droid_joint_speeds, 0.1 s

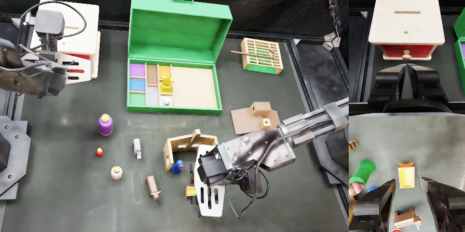R joints 12 30 -3 -1 62 -161, -97 -5 30, 0 2 -100, -99 12 0, 37. L joints 12 -26 61 57 59 -110, 185 302 113, 70 -2 -71, -2 -100 1, 0. Camera -260 191 700, 46 -21 -86, -10 -98 19

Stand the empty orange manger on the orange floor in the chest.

[0.00, 0.00, 0.00, 0.00, 0.00, 0.00, 0.31, 0.00, 0.00, 0.00, 0.00, 0.00, 0.00, 1.00]
